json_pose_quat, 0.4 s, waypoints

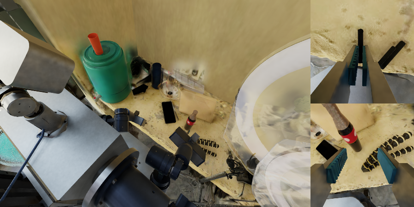R 346 -285 752, 72 4 -69, -13 -97 -20, 46. L 297 65 566, 33 7 -94, 21 -98 0, 6. Camera 38 -279 1427, 43 33 -84, 60 -80 0
{"right": {"position": [0.346, -0.285, 0.752], "rotation": [0.065, -0.914, 0.099, -0.388], "gripper": 0.046}, "left": {"position": [0.297, 0.065, 0.566], "rotation": [0.016, -0.980, -0.105, -0.168], "gripper": 0.006}}

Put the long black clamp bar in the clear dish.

{"right": {"rotation": [0.066, -0.914, 0.099, -0.388], "gripper": 0.045}, "left": {"position": [0.296, 0.067, 0.575], "rotation": [0.015, -0.980, -0.105, -0.168], "gripper": 0.001}}
